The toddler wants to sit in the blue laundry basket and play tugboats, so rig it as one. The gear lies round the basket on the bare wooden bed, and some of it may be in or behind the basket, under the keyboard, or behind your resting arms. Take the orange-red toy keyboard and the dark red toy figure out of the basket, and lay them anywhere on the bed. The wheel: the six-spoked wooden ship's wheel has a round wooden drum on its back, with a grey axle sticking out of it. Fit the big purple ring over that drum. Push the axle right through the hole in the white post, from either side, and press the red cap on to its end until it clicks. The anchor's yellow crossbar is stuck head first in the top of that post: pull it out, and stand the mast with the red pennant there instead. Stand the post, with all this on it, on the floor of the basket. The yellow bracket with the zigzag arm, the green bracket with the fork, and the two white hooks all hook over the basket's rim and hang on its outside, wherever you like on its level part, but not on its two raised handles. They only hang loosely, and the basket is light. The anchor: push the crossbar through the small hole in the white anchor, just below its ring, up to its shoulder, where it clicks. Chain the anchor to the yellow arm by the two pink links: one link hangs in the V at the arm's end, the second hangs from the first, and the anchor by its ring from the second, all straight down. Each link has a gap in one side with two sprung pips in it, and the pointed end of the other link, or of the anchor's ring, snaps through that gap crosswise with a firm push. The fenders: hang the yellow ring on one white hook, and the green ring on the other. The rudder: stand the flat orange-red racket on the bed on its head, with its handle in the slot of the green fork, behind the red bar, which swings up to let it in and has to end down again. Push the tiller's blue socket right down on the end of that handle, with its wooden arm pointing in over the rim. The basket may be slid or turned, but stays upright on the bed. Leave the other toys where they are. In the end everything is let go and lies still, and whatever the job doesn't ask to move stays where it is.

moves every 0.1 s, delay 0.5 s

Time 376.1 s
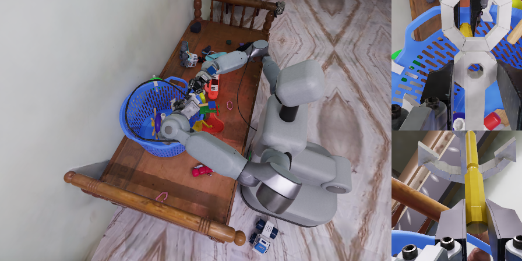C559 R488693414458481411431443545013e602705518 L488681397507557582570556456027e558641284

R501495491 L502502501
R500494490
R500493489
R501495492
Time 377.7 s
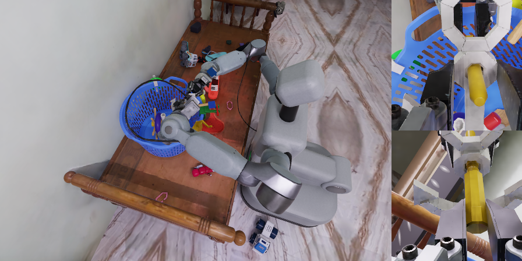C559 R487686402458481411431443544013e596702516 L488681397507557582570556456027e558641284

R505492494 L502503500
R504492494e497504499 L501503501
R504492494e497504499 L501503501
R505492494 L501503501
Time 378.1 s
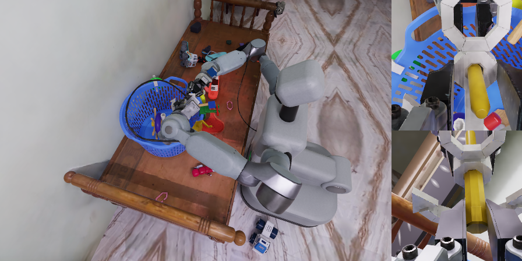C559 R487685401458482411431443544013e596701516 L488681397507557582570556456027e558641284

R505492494 L501503501
R505492494 L501503501
R505493494 L501503501
R505493494 L501503501
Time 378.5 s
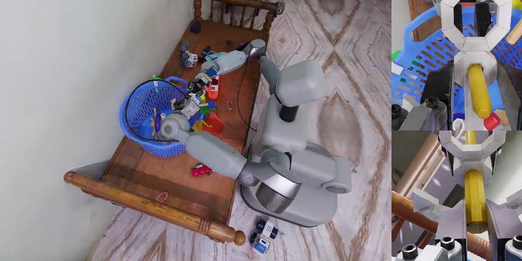C559 R488685401459483411431443543013e596702516 L488681397507557582570556455027e558641284

R504495496 L501503500
R503497497 L502503500
R502500499 L501503501
R501501500 L500503500
R500500499499499501514 L500502500
R500499499499500501512
R500499499499500500510
R502500498 L498500499
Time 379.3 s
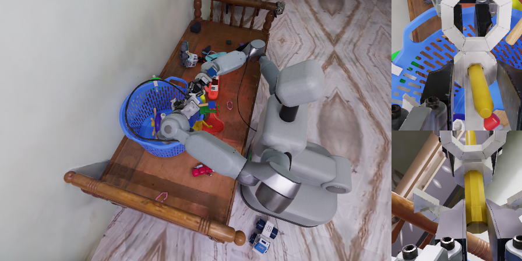C559 R488685401459482410431442543013e596703516 L489682397508557582570555455027e558641285

R502500498 L498499499
R502500498 L498499499
L498499499
L498499499
